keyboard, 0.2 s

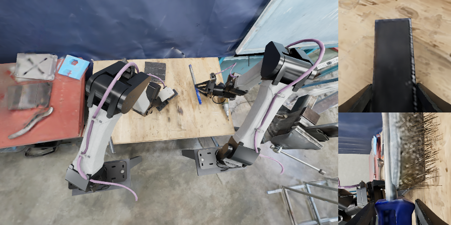R 198 635 330, -89 31 32, 34 94 5, 38. L 18 706 285, 50 75 44, 61 6 -79, 42. Camera 741, 6 96 27, 100 -6 0

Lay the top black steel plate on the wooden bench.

R> x38 L> x42
